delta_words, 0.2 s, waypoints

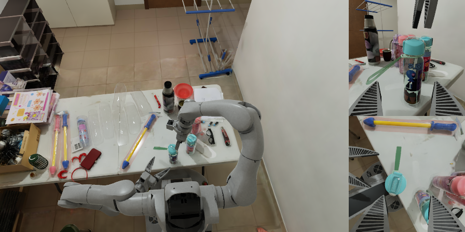R 22 1202 573, -9 99 5, 35 -2 93, 93. L -93 1332 480, 54 25 80, 83 -1 -56, 114. Camera 1472, -1 84 54, 100 1 0

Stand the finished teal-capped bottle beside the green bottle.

R right 30 away 10 tipaway 2 cw 9 tipleft 3 open 2 L up 1 away 2 tipaway 0 open 1
